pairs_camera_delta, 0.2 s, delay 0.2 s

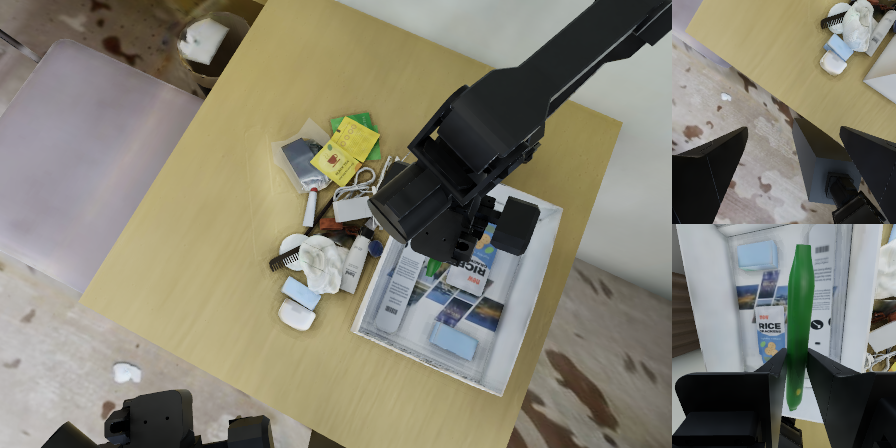R 158 6 599, 18 42 89, -87 -35 34, 14. L -158 242 509, -4 -1 100, 99 -16 4, 86. Camera 774, 0 -23 -97

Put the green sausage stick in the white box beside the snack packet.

R: position x=+89 y=+36 z=+72 rotation rx=+1.8 ry=+8.2 rz=-5.9 grip=-6 | L: grip=+1
